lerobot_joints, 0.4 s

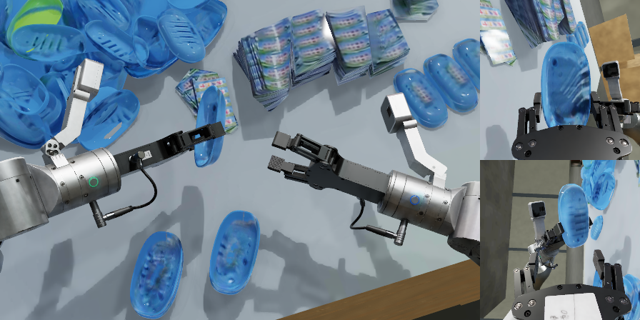R joints 2 45 -31 -95 118 24 21, 445 -90 133, 61 79 4, 9 -1 -100, 69. L joints -56 39 77 -77 -115 33 -15, 506 3 119, 28 -89 -36, -32 -44 84, 59. Camera 119 64 816, 44 -13 -89, -28 -96 0
{"right_j1.pos": 2.4, "right_j2.pos": 44.7, "right_j3.pos": -30.9, "right_j4.pos": -95.1, "right_j5.pos": 118.4, "right_j6.pos": 24.2, "right_j7.pos": 21.0, "right_grip.pos": 99, "left_j1.pos": -56.0, "left_j2.pos": 39.4, "left_j3.pos": 76.6, "left_j4.pos": -77.1, "left_j5.pos": -114.7, "left_j6.pos": 33.0, "left_j7.pos": -15.0, "left_grip.pos": 84}

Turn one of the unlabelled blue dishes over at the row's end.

{"right_j1.pos": 2.4, "right_j2.pos": 44.7, "right_j3.pos": -30.9, "right_j4.pos": -95.1, "right_j5.pos": 118.4, "right_j6.pos": 24.2, "right_j7.pos": 21.0, "right_grip.pos": 100, "left_j1.pos": -45.5, "left_j2.pos": 40.0, "left_j3.pos": 71.4, "left_j4.pos": -80.0, "left_j5.pos": -121.0, "left_j6.pos": 28.9, "left_j7.pos": -20.2, "left_grip.pos": 26}
